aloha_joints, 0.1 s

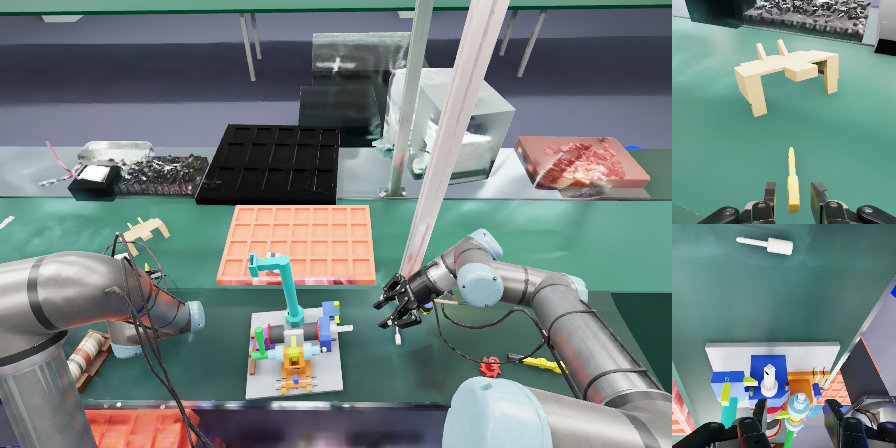R joints 79 -91 120 -94 -51 -121, 388 -77 163, -20 69 -70, -97 -21 7, 50. L joints 108 -54 124 -206 -86 -183, 565 652 26, 66 29 -69, 40 -92 0, 32. Camera -59 10 974, 68 4 -73, 5 -100 0
[1.893, -0.949, 2.165, -3.587, -1.502, -3.200, 0.37, 1.372, -1.590, 2.100, -1.634, -0.888, -2.114, 0.57]

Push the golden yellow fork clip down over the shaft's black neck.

[1.893, -0.938, 2.156, -3.589, -1.502, -3.200, 0.36, 1.372, -1.590, 2.100, -1.634, -0.888, -2.114, 0.57]
